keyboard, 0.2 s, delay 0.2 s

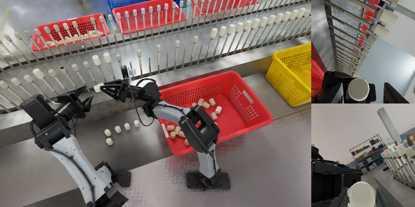R -214 516 409, -93 -37 -3, -21 47 86, 27. L -276 515 377, 33 27 90, -33 -87 38, 43. Camera 874, -2 84 54, 100 2 0

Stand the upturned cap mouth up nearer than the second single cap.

R> d2 f20 s6 i1 e3 l8 x4 L> d1 r3 w12 k1 e2 j8 x1
